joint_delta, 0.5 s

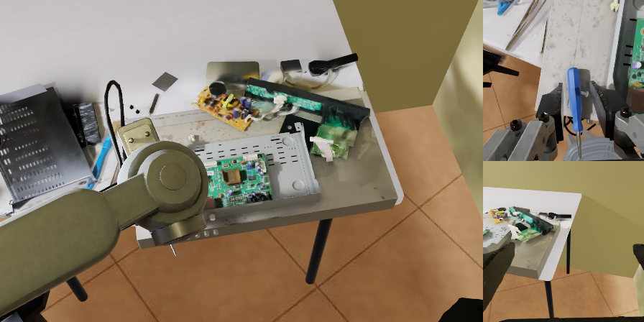R joints -100 63 72 133 40 -31 -26, 420 -332 227, 93 26 -27, 27 -96 0, 100. L joints -18 -48 61 -103 -144 9 -78, 542 160 76, 38 10 -92, 27 -96 0, 24. Camera 106 86 887, 53 -6 -85, -12 -99 0

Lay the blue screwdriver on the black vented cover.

L469495557514494486538499
